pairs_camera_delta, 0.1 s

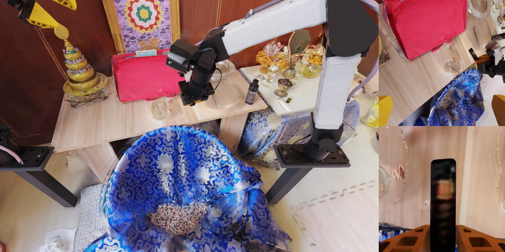R 7 -88 649, -18 36 91, 93 -24 28, 21. L -328 -288 472, 53 27 80, 85 -17 -50, 90. Camera 500, 1 -67 -75

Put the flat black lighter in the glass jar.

R: position x=-22 y=-23 z=-26 rotation rx=-10.5 ry=+0.8 rz=+9.9 grip=-21 | L: position x=+0 y=+0 z=+0 grip=+1
